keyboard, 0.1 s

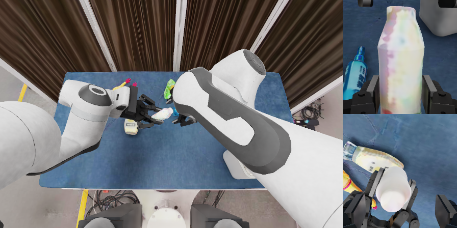R 10 594 252, -51 86 2, 30 20 -93, 62. L -42 659 259, 82 57 -1, -1 -1 -100, 35. Camera 854, 1 93 38, 100 -1 0

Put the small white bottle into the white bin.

L> x35
